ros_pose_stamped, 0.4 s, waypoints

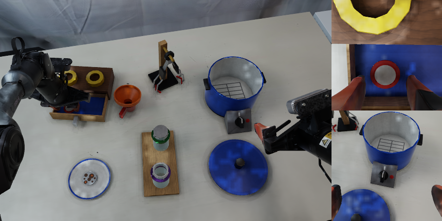R 236 -266 196, 76 11 -65, 14 -99 -1, 99. L 484 217 32, 15 -5 -99, -28 -96 1, 43. Camera -9 39 743, 50 -11 -86, -21 -98 0
right_pose: {position: {x: 0.2362, y: -0.2662, z: 0.1963}, orientation: {x: -0.905, y: -0.060, z: -0.420, w: 0.032}}
right_gripper: {position: 0.0990}
left_pose: {position: {x: 0.4836, y: 0.2169, z: 0.0322}, orientation: {x: 0.987, y: -0.142, z: 0.079, w: 0.015}}
left_gripper: {position: 0.0433}

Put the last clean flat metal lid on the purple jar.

right_pose: {position: {x: 0.2362, y: -0.2655, z: 0.1959}, orientation: {x: -0.907, y: -0.065, z: -0.415, w: 0.030}}
right_gripper: {position: 0.0998}
left_pose: {position: {x: 0.4854, y: 0.2171, z: 0.0192}, orientation: {x: 0.986, y: -0.141, z: 0.086, w: 0.015}}
left_gripper: {position: 0.0428}
